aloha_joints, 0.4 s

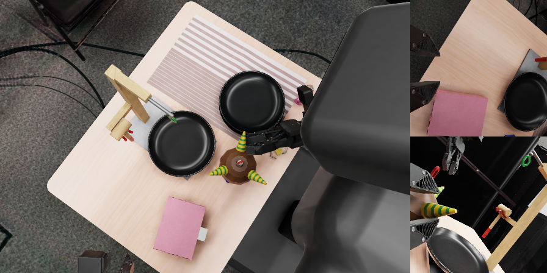R joints 171 -149 -65 -70 -118 -73 54, 162 -53 135, 64 77 -1, 46 -39 -79, 39. L joints -99 101 -137 -119 32 22 -29, 267 373 204, 22 -37 -91, -86 -50 0, 39. Camera 162 154 1058, 12 -17 -98, -83 -56 0
[-1.721, 1.759, -2.386, -2.079, 0.550, 0.382, -0.502, 0.36, 2.980, -2.597, -1.128, -1.217, -2.064, -1.265, 0.937, 0.36]

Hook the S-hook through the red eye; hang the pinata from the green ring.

[-1.718, 1.764, -2.388, -2.056, 0.528, 0.313, -0.546, 0.37, 2.986, -2.585, -1.128, -1.222, -2.066, -1.274, 0.943, 0.47]
